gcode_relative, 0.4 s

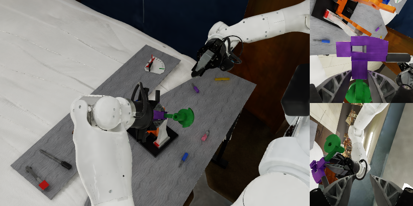R 333 -85 486, -6 99 12, -28 -14 95, 33. L 354 53 399, -25 -73 -64, 42 -67 61, 24. Camera 108 450 1038, 36 -52 -78, -82 -57 0

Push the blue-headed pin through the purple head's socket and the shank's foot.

T1 G91 G1 X13.6 Y-33.2 Z-35.8 A-8.7 B16.7 C-13.6 S45.0
T2 G91 G1 X0.0 Y0.0 Z0.0 A0.0 B0.0 C0.0 S0.0
